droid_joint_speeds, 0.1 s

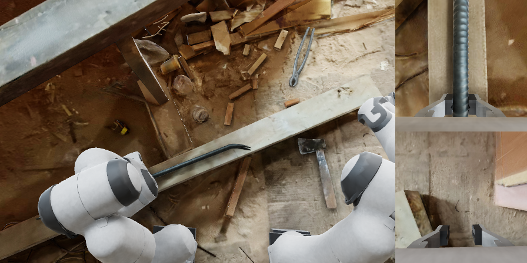R joints -22 27 -12 -122 9 147 87, 466 -554 155, -2 0 -100, -99 -13 2, 33. L joints 29 18 -4 -170 -14 185 -29, 244 365 71, -5 -3 -100, 92 39 -6, 20. Camera 152 14 1317, 24 11 -97, 5 -99 -10

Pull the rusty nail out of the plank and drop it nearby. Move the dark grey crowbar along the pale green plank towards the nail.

[0.00, 0.00, 0.00, 0.00, 0.00, 0.00, 0.00, 0.56, 0.00, 0.01, 0.00, 0.01, 0.00, 0.00, 0.00, 0.88]
